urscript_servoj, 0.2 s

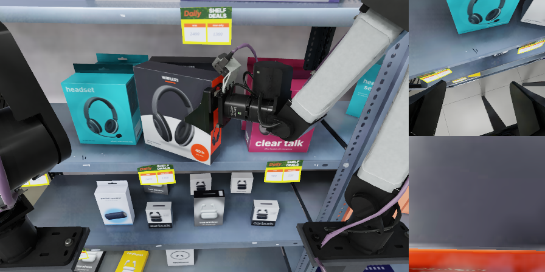R joints 39 91 25 62 -20 -1, 277 -4 146, 50 86 -7, 87 -50 0, 62. L joints 57 40 47 -73 56 62, 169 342 209, 82 -27 -50, -31 -95 0, 86. Camera -256 -4 424, 84 -3 -55, -3 -100 1
servoj([0.6891, 1.5825, 0.4323, 1.0779, -0.3521, -0.0191]) # right
rq_move(73) # right
servoj([0.9926, 0.7047, 0.8206, -1.2672, 0.9842, 1.0748]) # left
rq_move(3) # left

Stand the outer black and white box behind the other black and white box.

servoj([0.6842, 1.6352, 0.4063, 1.1588, -0.3497, -0.0053]) # right
rq_move(195) # right
rq_move(1) # left
